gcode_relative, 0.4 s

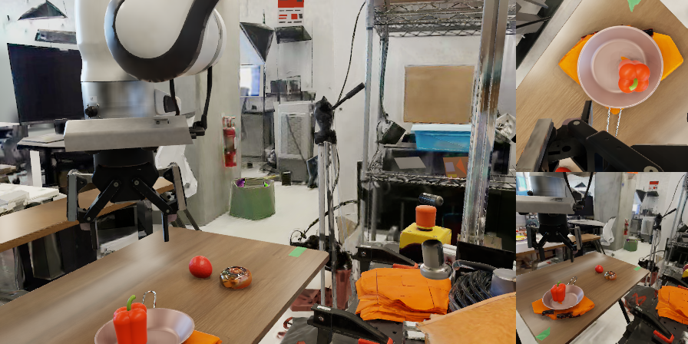R 584 233 171, -2 -1 -100, 74 68 -2, 88. Camera 160 694 398, 44 -87 -20, -89 -45 0

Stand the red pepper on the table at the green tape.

G91 G1 X-0.7 Y0.3 Z-15.3 A0.2 B0.3 C0.8 S88.2
